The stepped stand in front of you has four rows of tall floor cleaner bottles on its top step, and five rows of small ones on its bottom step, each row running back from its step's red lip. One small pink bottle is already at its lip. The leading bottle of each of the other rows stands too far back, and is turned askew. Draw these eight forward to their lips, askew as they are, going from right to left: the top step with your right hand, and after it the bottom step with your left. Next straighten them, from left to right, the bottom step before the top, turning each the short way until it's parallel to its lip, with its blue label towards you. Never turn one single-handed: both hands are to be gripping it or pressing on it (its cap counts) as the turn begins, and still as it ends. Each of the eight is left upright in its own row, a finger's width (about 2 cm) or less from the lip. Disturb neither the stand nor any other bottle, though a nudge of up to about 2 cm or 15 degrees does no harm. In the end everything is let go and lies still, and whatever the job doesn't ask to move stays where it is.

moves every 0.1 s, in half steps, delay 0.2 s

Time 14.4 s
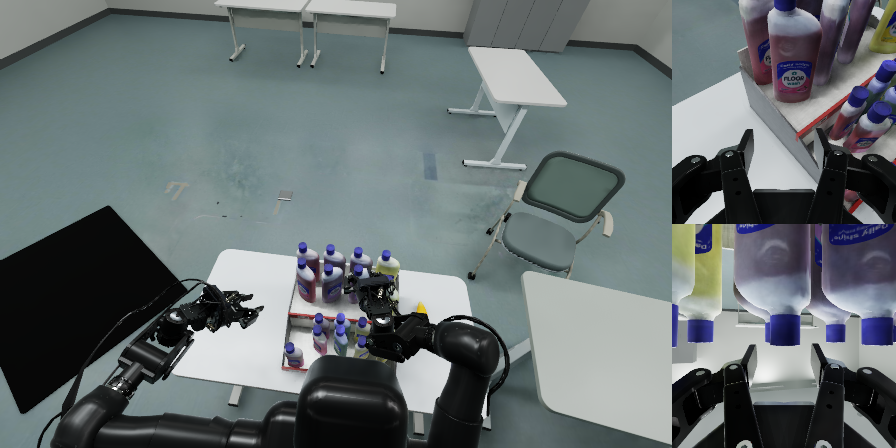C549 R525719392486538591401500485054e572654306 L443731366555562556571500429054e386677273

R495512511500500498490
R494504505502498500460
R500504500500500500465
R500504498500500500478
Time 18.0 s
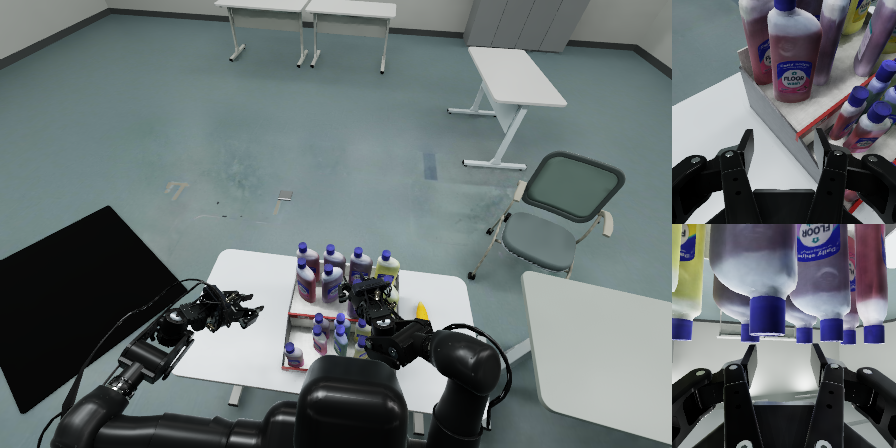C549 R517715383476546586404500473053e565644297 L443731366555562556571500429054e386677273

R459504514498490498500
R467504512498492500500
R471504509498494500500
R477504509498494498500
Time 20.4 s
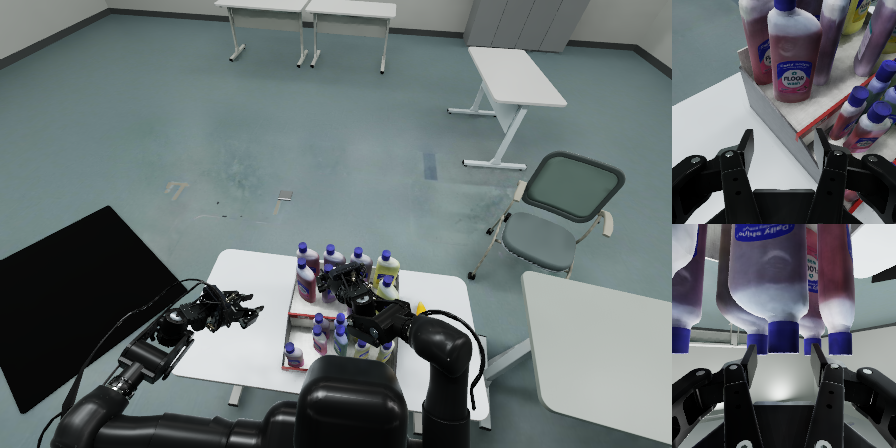C549 R499721393465550579408500460053e559653307 L443731366555562556571500429054e386677273

R500510504498502500460
R504502504498502500465
R502500502500502500478
R502500500500502500481
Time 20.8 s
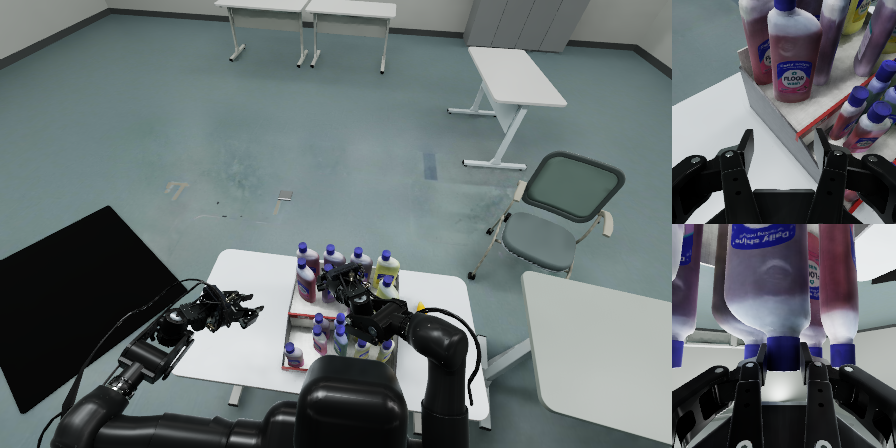C549 R498724395465550579408500460032e559656309 L443731366555562556571500429054e386677273

R502500500500500500480
R502500500500500500481
R502490500
R500480500
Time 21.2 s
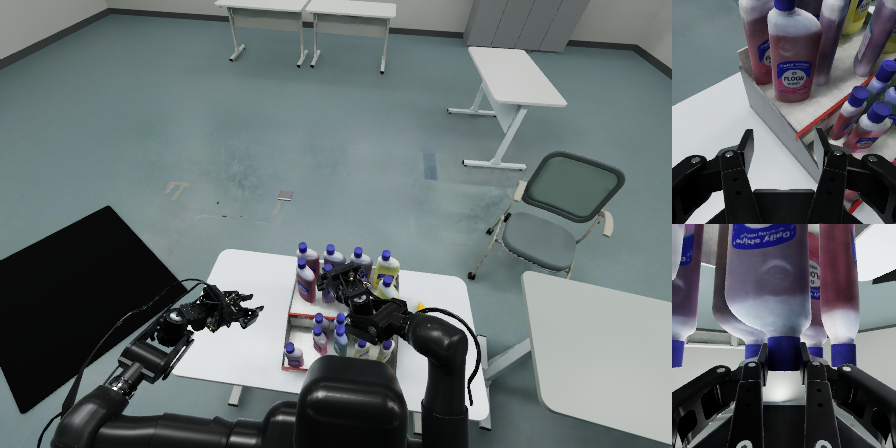C549 R499724395466550579408500460031e559656309 L443731366555562556571500429054e386677273

R499480494
R499480490
R498484478e515492494
R497486470e515490492
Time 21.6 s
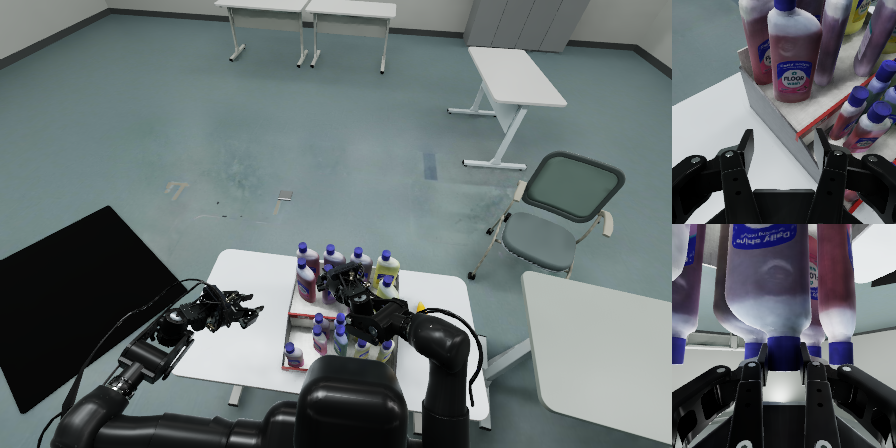C549 R499723393466552579408500460031e560655308 L443731366555562556571500429054e386677273

R496488478
R498490482
R498488484
R498490484
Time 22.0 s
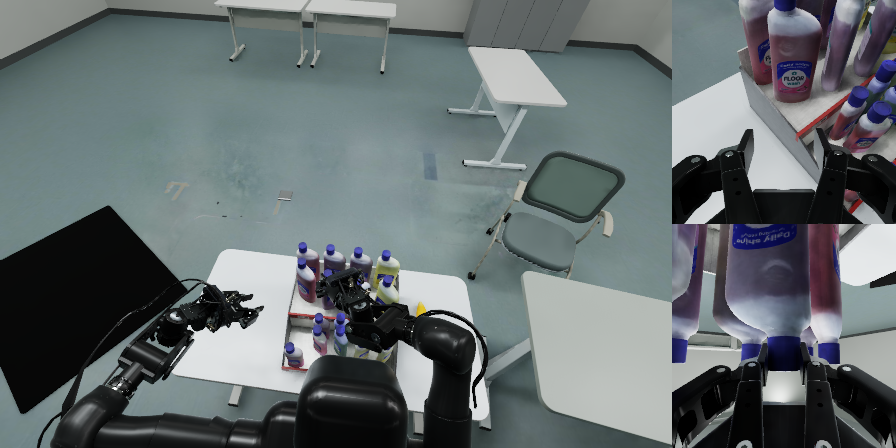C549 R498723388466552579408500460031e562654307 L443731366555562556571500429054e386677273

R497488488
R497492492
R497498494
R500500498
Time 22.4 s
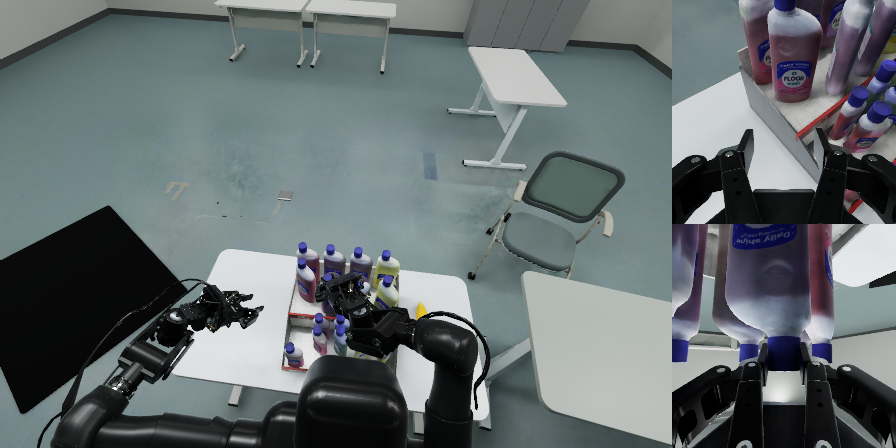C549 R498723384466552579408500460031e562652306 L443731366555562556571500429054e386677273

R498502500
R500504502e488498499
Re490496497
hold
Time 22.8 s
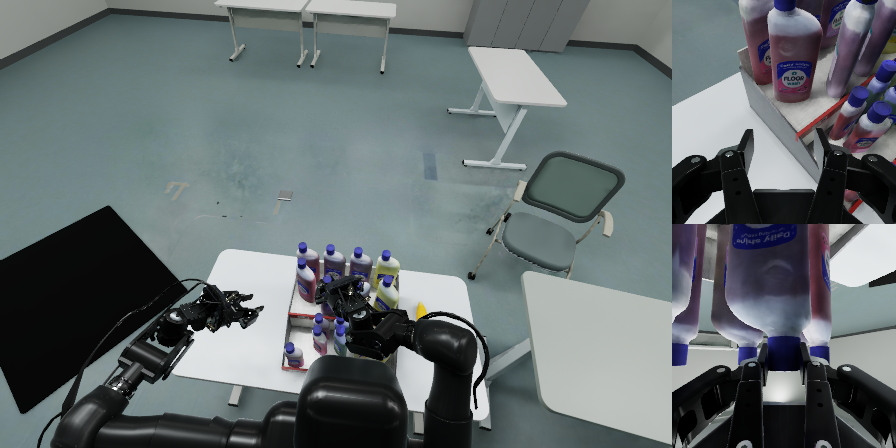C549 R498724383466551579408500460031e561652306 L443731366555562556571500429054e386677273

hold
hold
R500498502500500500524
R500496502500500500524
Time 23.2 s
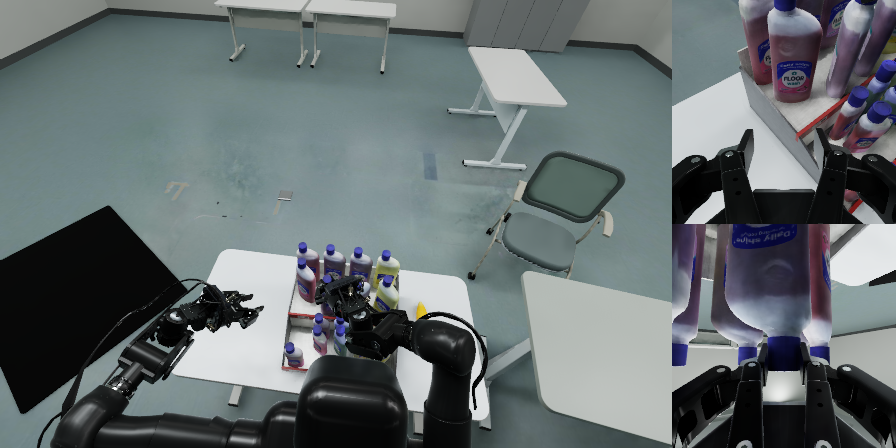C549 R498724383466551579408500460031e560652306 L443731366555562556571500429054e386677273

R499492506500492500519
R497488508500484500500
R489478525500478500500
R478470535500470500500
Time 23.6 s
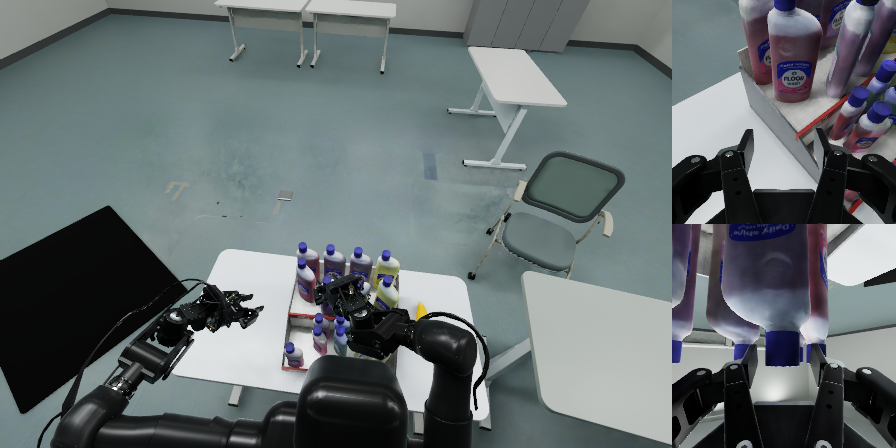C549 R497723384462550578410500456053e561652306 L443731366555562556571500429054e386677273

R466470542500472502500
R464480540500478500500
R463488532500482500500
R470492523500486500500e496530521
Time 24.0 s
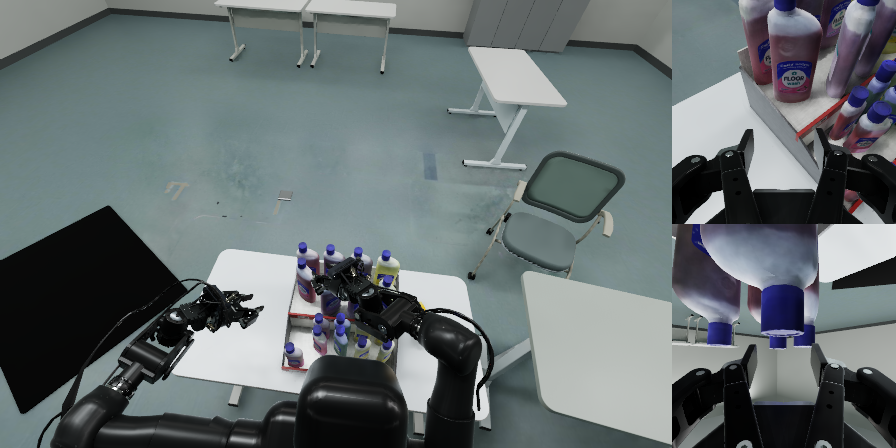C549 R491717390447550569421500439054e564654308 L443731366555562556571500429054e386677273

R473500515498488500500e498530520
R475506511498490500500
R479508508500492500500
R480506504498494500500
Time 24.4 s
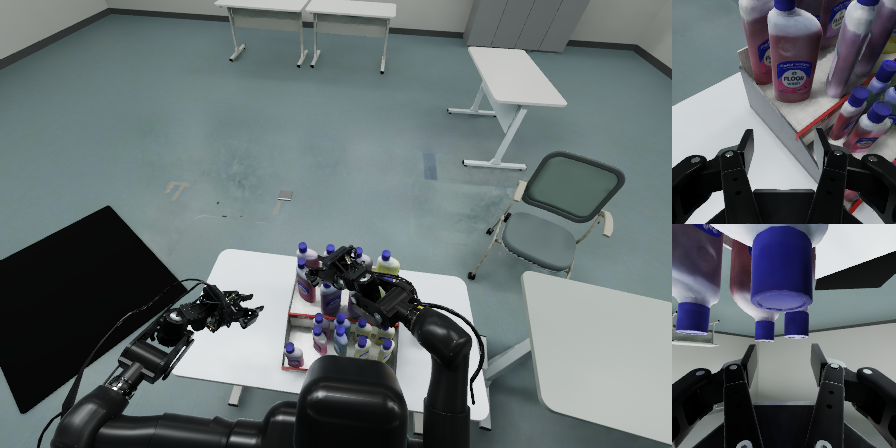C549 R485715395440550563428500431054e562659311 L443731366555562556571500429054e386677273

R484506504498494500500
R484504504500494500500e499520512
R486506503500494498500e501522512
R486506503498496500500
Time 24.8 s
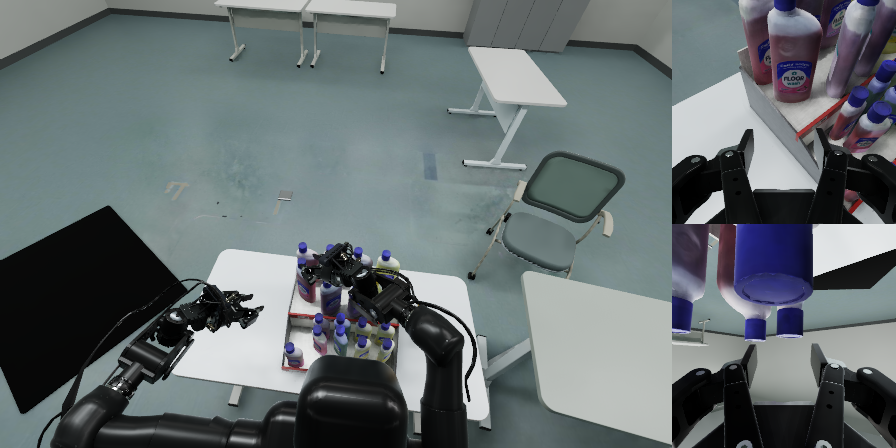C549 R481715396437550560431500427054e560662313 L443731366555562556571500429054e386677273

R490506501
R496506498
R498502500
hold
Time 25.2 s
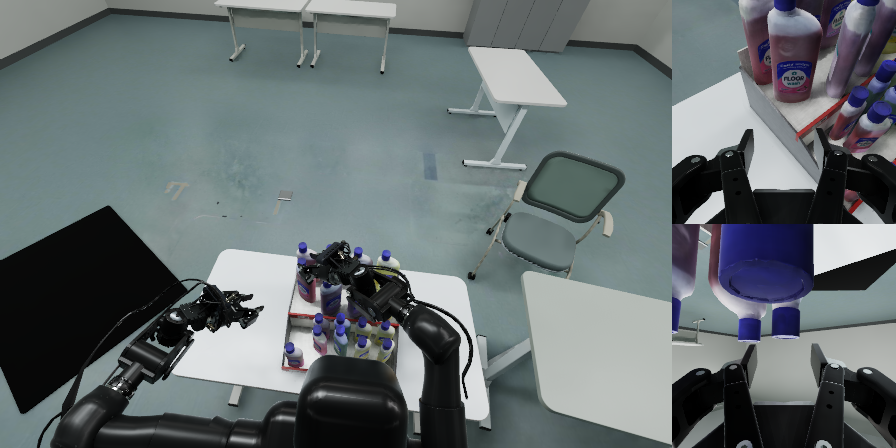C549 R479716397436550558433500426054e560665315 L443731366555562556571500429054e386677273

hold
R500504498
hold
hold
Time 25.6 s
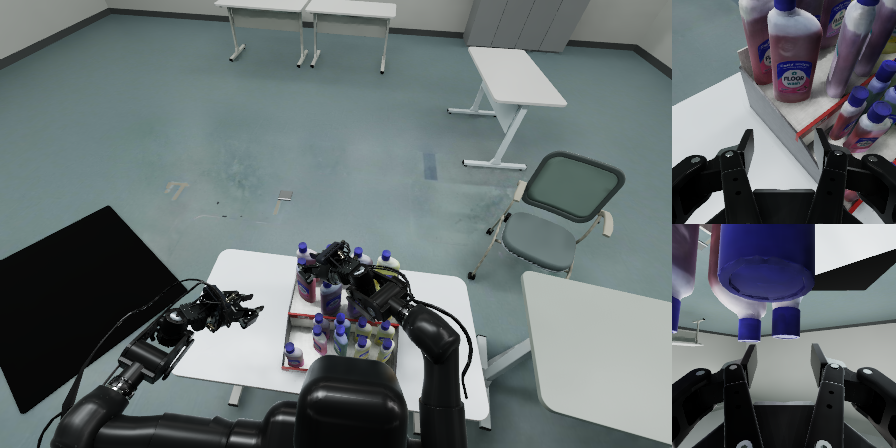C549 R479716397436550558433500426054e559665315 L443731366555562556571500429054e386677273

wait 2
R492514505
R485528512
R483534514
R485534514
R489524509500500500490
R493516507500498500490e501526510
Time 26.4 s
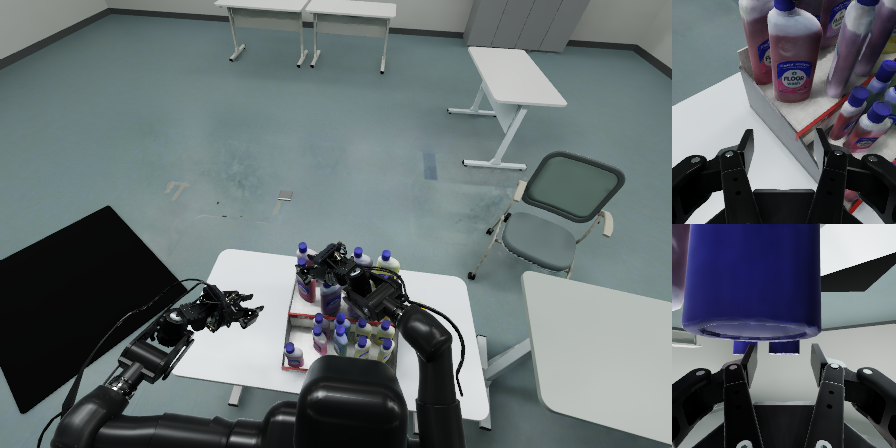C549 R476721399436550558433500426054e557669316 L443731366555562556571500429054e386677273

R496506504500500500460e505518508
R500504504498502502465
R502500504500500500478
R502500502500500500481
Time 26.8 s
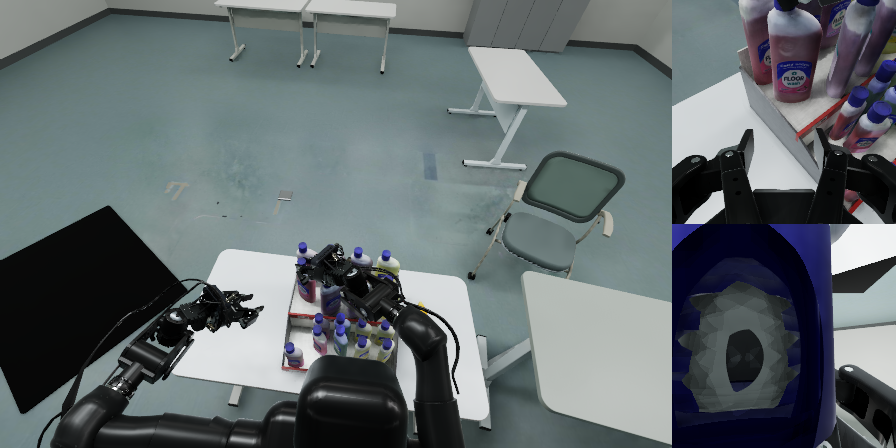C549 R475724400435550557434500425031e556673318 L443731366555562556571500429054e386677273

R500500502500502500481
R500500502500502500481
R500490500
R500480500
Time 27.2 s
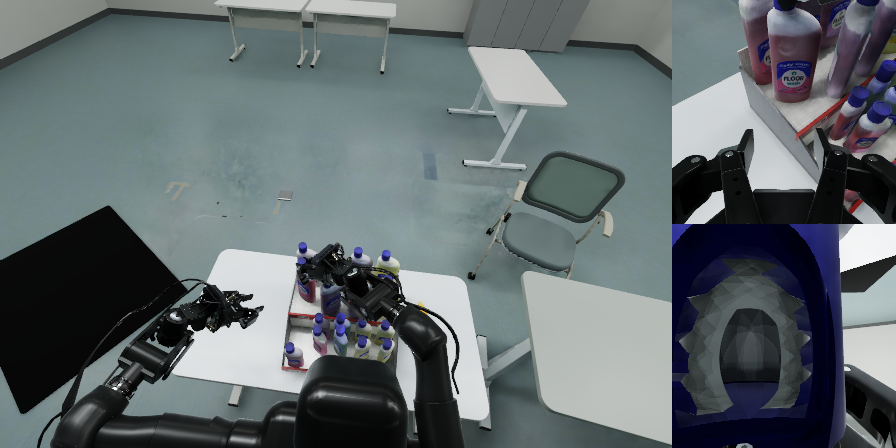C549 R475724400435550557433500425030e556673318 L443731366555562556571500429054e386677273

R500480496
R497478492
R494482481
R493484475e524492497
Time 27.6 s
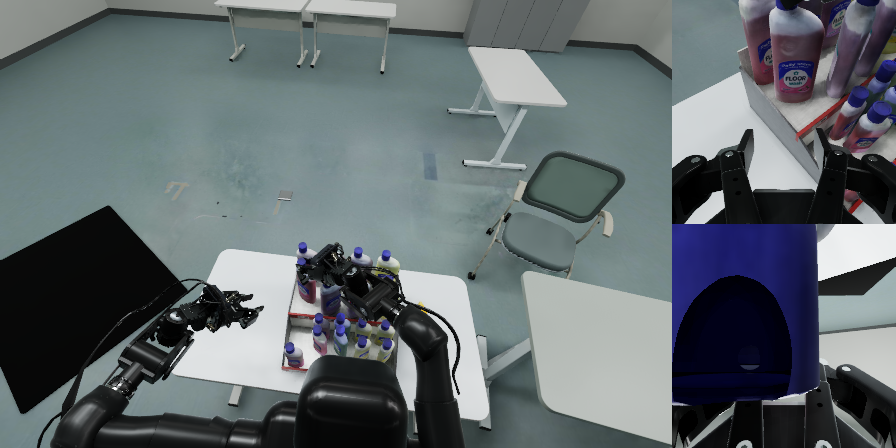C549 R475723399436552557434500425030e556672318 L443731366555562556571500429054e386677273

R494486483e522500500
R498488486
R498492486
R494488485
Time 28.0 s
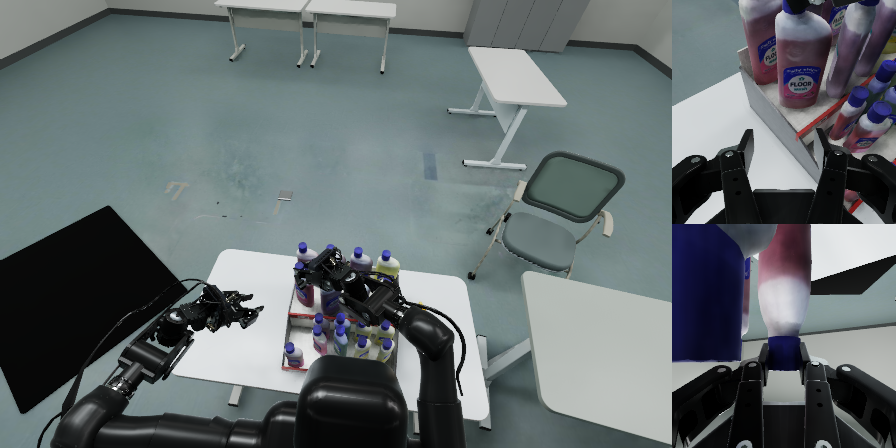C549 R474723394436552557434500425030e559671317 L443731366555562556571500429054e386677273

R495486492
R498490496
R498496498
R498496498e511510505
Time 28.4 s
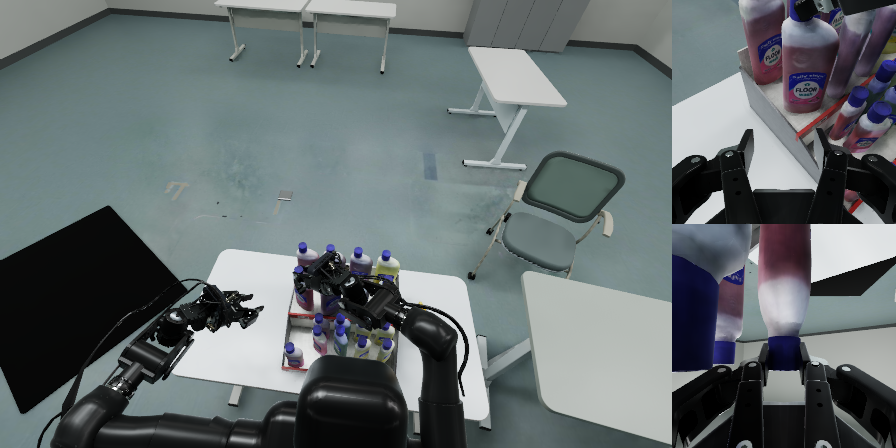C549 R473723391436552557434500425030e561670317 L443731366555562556571500429054e386677273

R500500502e511514505
R500502504
R500500504
hold
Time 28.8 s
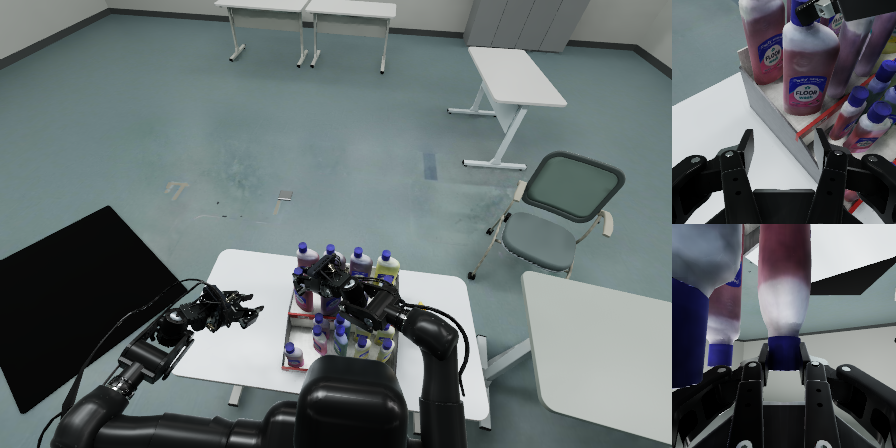C549 R473724390436551557434500425030e562671317 L443731366555562556571500429054e386677273

hold
hold
hold
R500498502502500500525
R500496502502500500525
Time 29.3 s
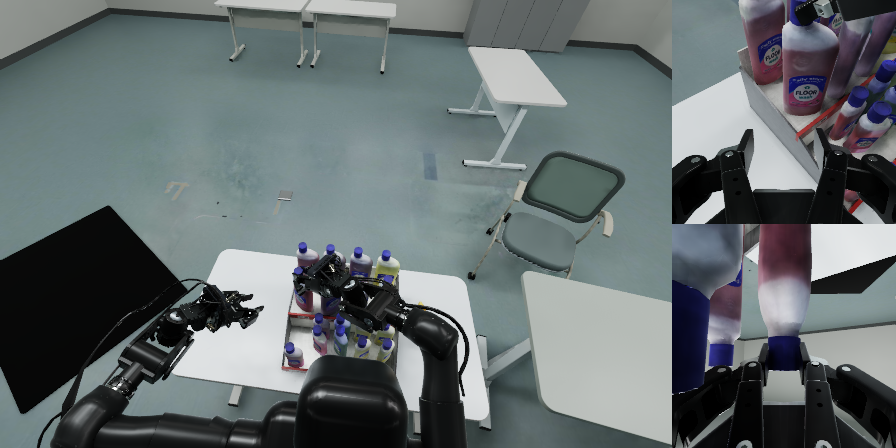C549 R473724390436551557433500425030e562671318 L443731366555562556571500429054e386677273

R517484492500500500519 L508500497
R532470482498502500500 L517500494500504500500
R548460477500504500500 L529500491500508500500
R554458474500504498500 L539502490500508500500
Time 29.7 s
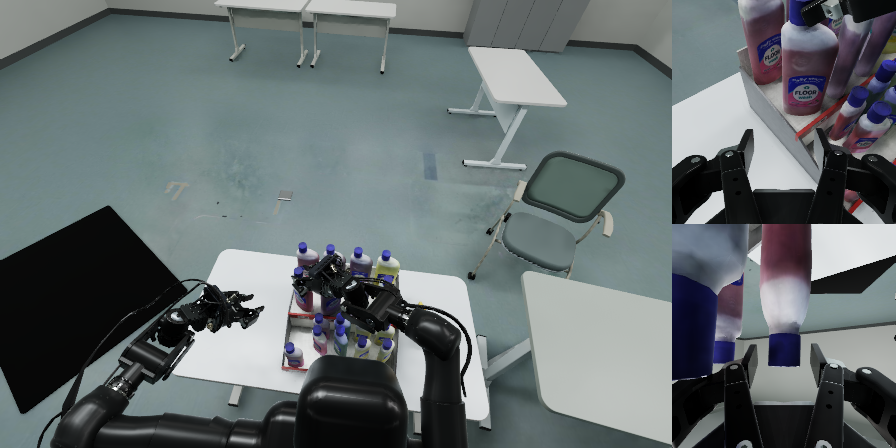C549 R475722389436551557433500425053e564670317 L444731365555562555571500429054e386677273

R550460477 L537502490500508500500
R554464476500504500500e556480476 L543504489500508500500
R561470473500506498500 L549504489500508500500
R566470475498506498500 L555504486498510500500
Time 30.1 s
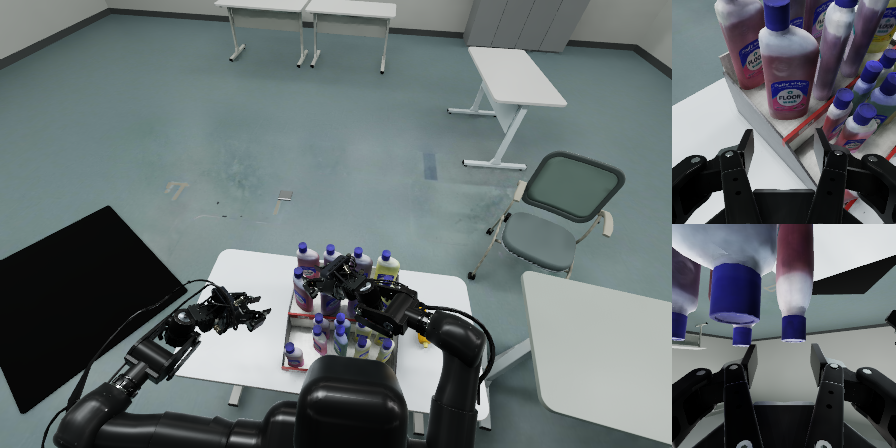C549 R485715384438552559432500427053e574663312 L450731364558562553567500426054e386678275

R539480486 L535502492500508500500
R541484486 L541504492500508498500
R556488474500504500500 L551508488500508500500
R570484474500506498500 L565508483500510500500
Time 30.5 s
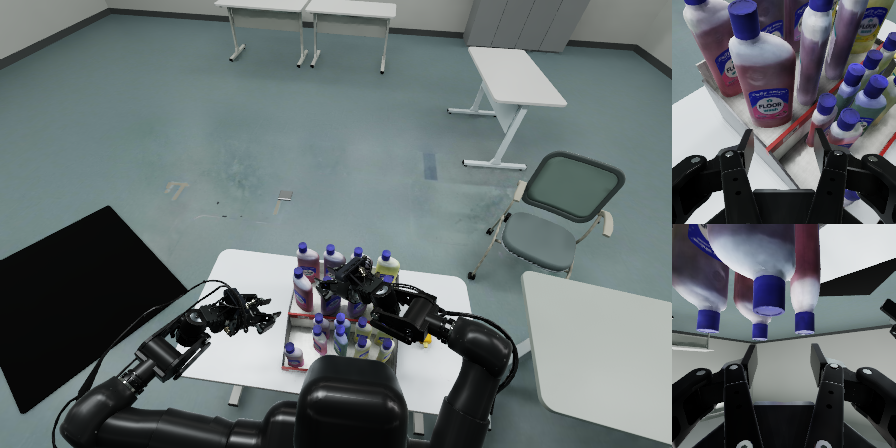C549 R495711380440553560429500429053e584660307 L459732362560563550564500423054e386680278

R543490485 L543504489500508498500
R545494487500504500500 L545506489500508498500
R558500478498504498500 L557508488500508500500
R572498476 L574510480498512500500
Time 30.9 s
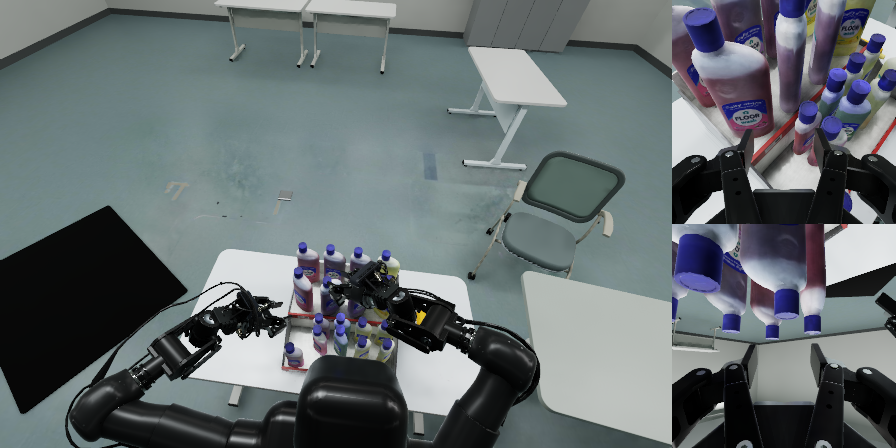C549 R505709375442553561428500431053e592658300 L468734360562563547560501420054e387682283

R543496485 L549506487498508498500
R545502487498504500460 L549506489500508498500
R558508478498504498460 L561510487500508500500
R572510476498506498460 L578512479500512500500
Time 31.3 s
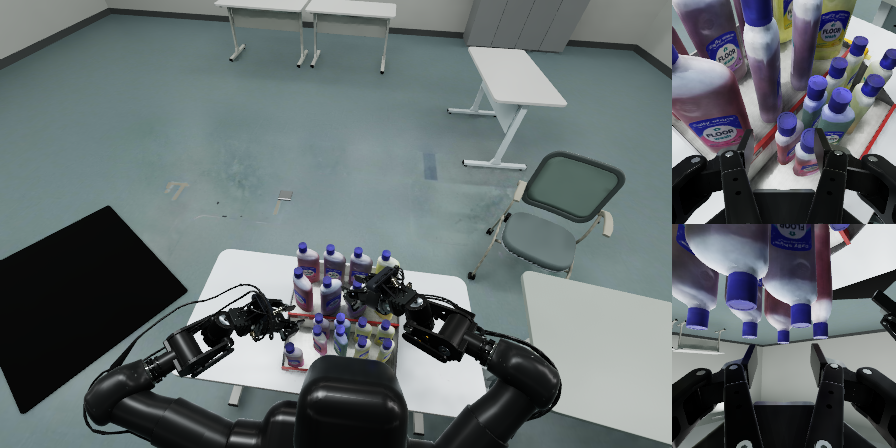C549 R516709372444555562426500433047e600659293 L478735358564563544556500417054e389686290

R543504487500504500478 L551506486500508500500
R543508487500504500493e531520470 L551508484498508498500
R556514480498504500500e538524460 L563514485498508500500
R570518478496506500500 L576516480498512500500
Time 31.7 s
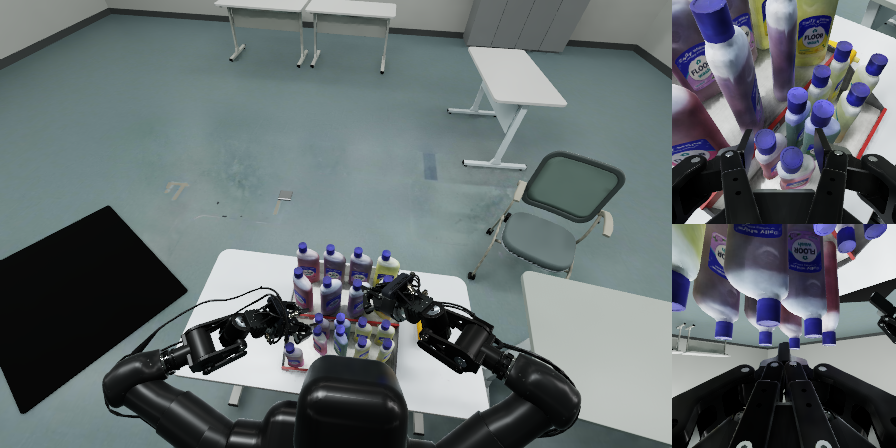C549 R527710368446556563424501435000e607661286 L489737356566563541552501415054e392690299

R545512487 L553508484500510498500
R543514487 L551510486500508498500
R556520482498504500500 L561514489500508500500
R570524480496508498500 L576516480498510500500
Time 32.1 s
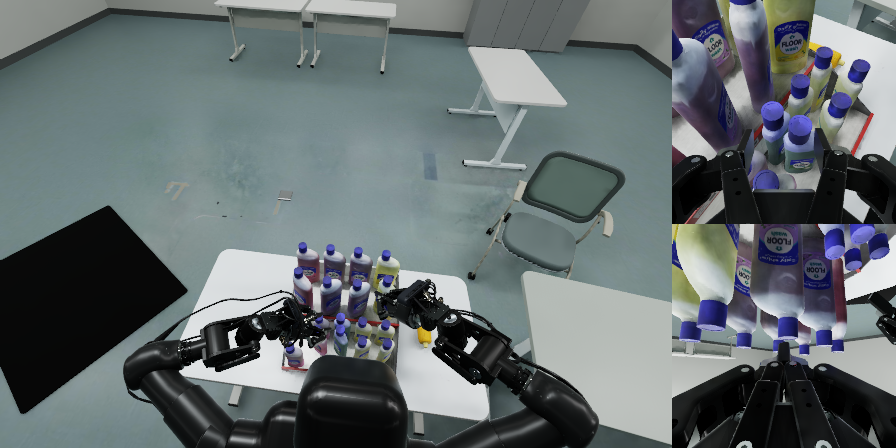C549 R537713365448556564423500436000e613664279 L500740353568563537548500412054e397694307

R543514485 L549510487498508500500
R541516486 L551510484500508500500
R554524482498504500500 L561516489500508500500
R568528481496508500500 L576518480498512500500
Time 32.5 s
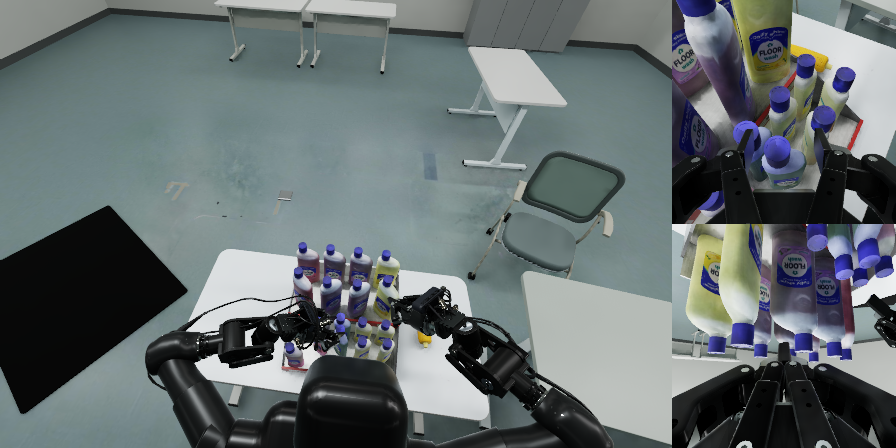C549 R548716362450558565421501438000e617668271 L511742351569564534543500410054e405698315

R541518486 L547510487500508500500
R543518487 L547512485500508500500
R554524482498504498500 L559518488500508500500
R571528482498510500500 L572520482500512500500
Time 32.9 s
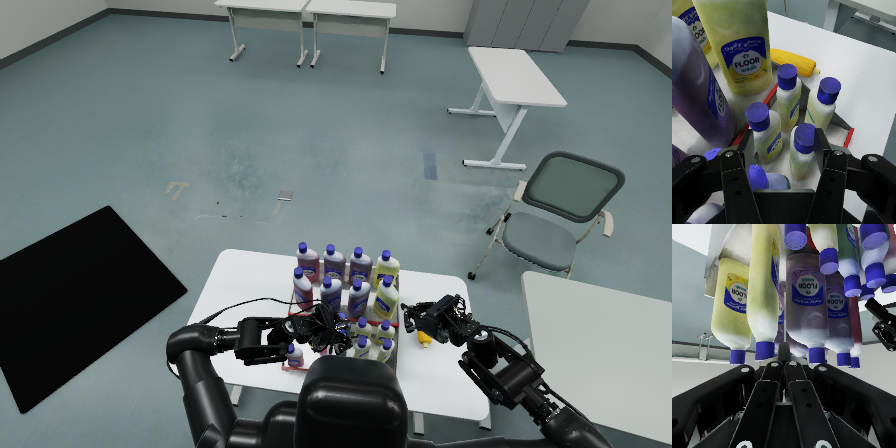C549 R558721358452559565420500440000e620671263 L521745349571564530539500408054e414701322

R541518488 L547510487500508500500
R543516487498504500500 L547512487498508500500
R552520482498504498500 L553518488500508500500
R559522484496508500500 L557518484500510500500
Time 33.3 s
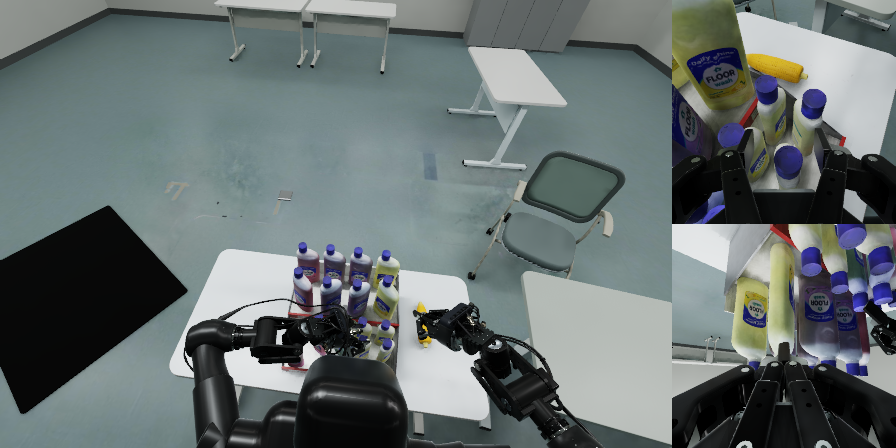C549 R568725355454559566418500443000e621674256 L532748347572564526533501406054e423704326

R545518487498506500500 L547514485498508500500
R537514488 L537512490500506500500
R529510489498504500500 L529510491500506500500
R525508491 L523508491498506500500
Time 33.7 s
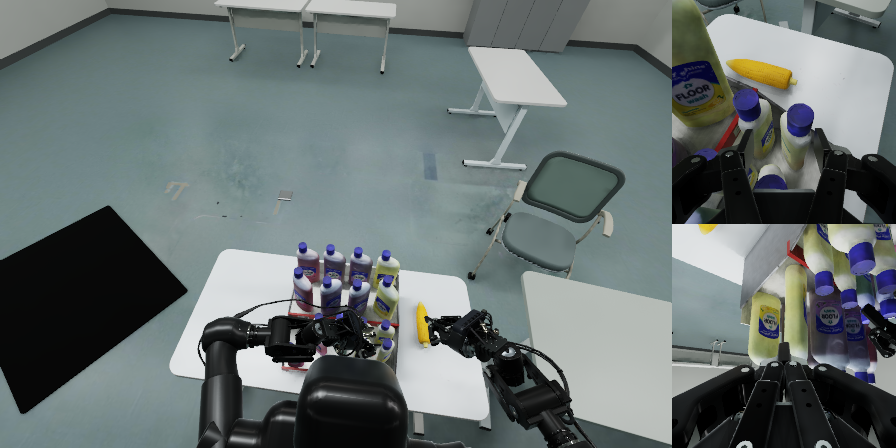C549 R577729352457561567416501445000e621677251 L541752345573565522529500404054e431706329

R519508492 L519506494500506500500
R517506494 L515506494
R515506494 L513506495
R515506494498502500500 L514506497500502498500
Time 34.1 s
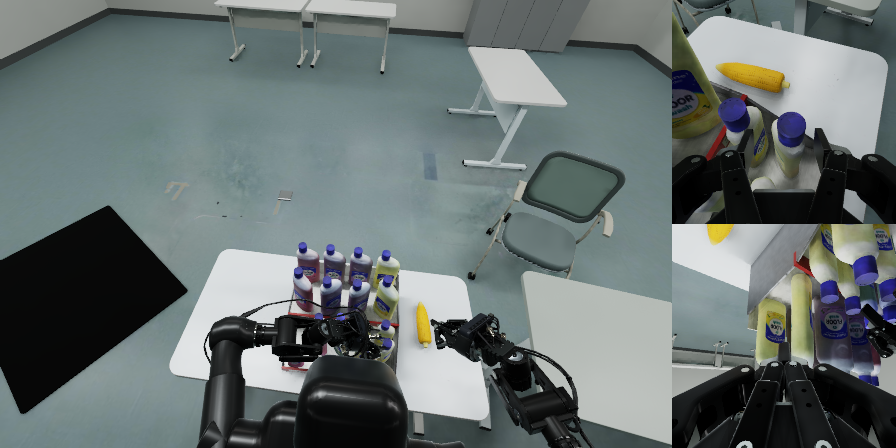C549 R582730351458561567416500447000e621678248 L545753344574565519525500403054e435706329

R515506494 L514506497500504500500
R513504495 L512508495
R508504497 L508504497
R504502500 L504502498
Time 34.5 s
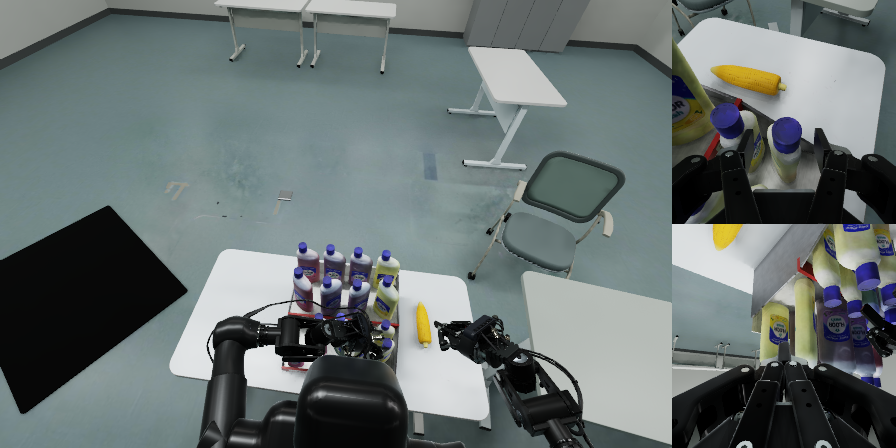C549 R584731350458562567415500447000e621678247 L547754344574565518524500403054e437707330

hold
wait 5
L508514501
L517528504
L518534502
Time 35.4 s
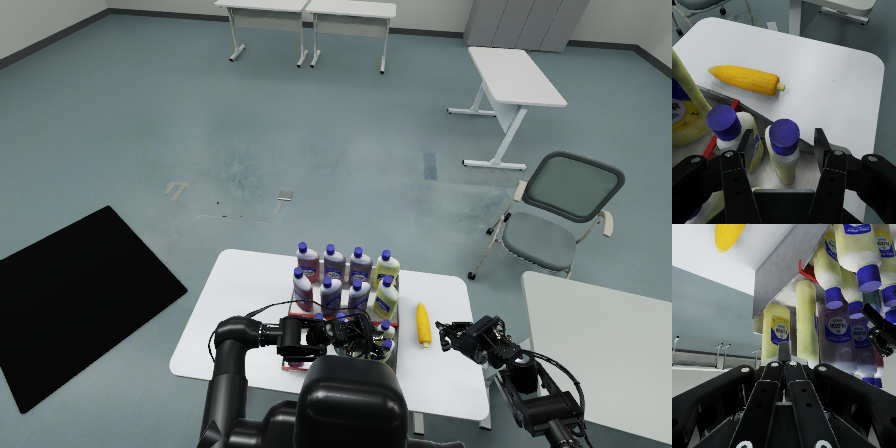C549 R585731350458562567415500447000e621678247 L548755344574565518523501403054e438707330

L518532500
L514524498498500498489
L510516499498500498489
L504510500498500500460
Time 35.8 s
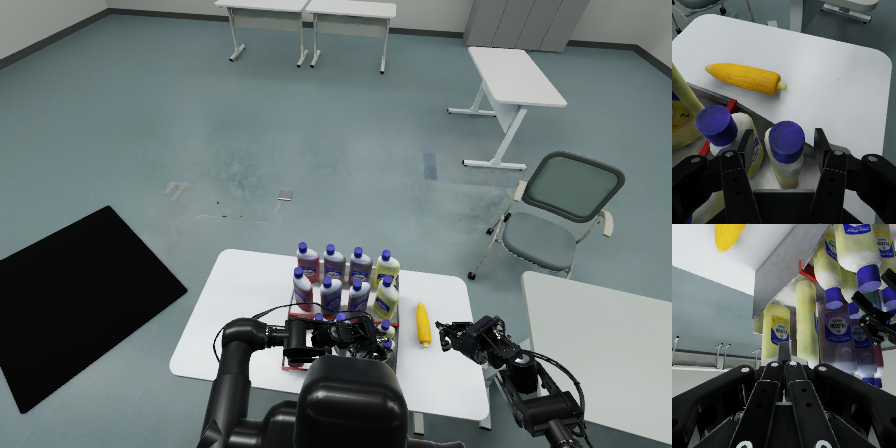C549 R585731350458562567415500447000e621678247 L551761345574565518523501403053e441709330

L500504498500500500465
L500502498500500500478
L500502500500500500480
L500502500498500500480
